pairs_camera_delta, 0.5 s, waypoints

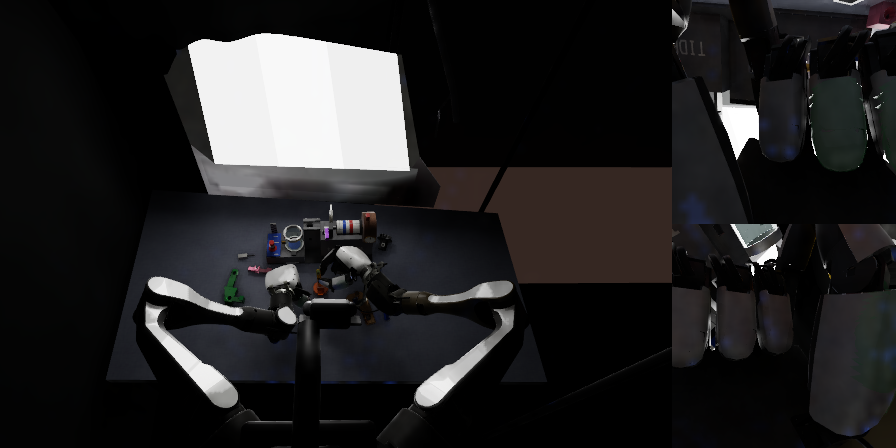R -41 152 1165, -97 25 7, 19 84 -50, 7, tips 30 89 67, 32 55 71, 19 75 5, 35 73 -7, 50 72 -24. L -99 206 1212, 69 8 72, -47 -72 52, 23, tips 38 -102 66, 38 -54 68, 19 -76 8, 34 -73 -5, 46 -74 -24. Camera 1137, 2 -57 -82

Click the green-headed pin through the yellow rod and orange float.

R: position x=+3 y=+4 z=+4 rotation rx=-0.2 ry=+0.8 rz=-0.9 grip=-7 thumb thumb_x=+0 thumb_y=+1 thumb_z=+0 index index_x=+0 index_y=-1 index_z=+0 | L: position x=-7 y=-14 z=+6 rotation rx=+0.4 ry=-0.6 rz=-0.2 grip=+7 thumb thumb_x=+0 thumb_y=+0 thumb_z=+0 index index_x=+0 index_y=+0 index_z=+0 middle middle_x=+0 middle_y=+0 middle_z=+0
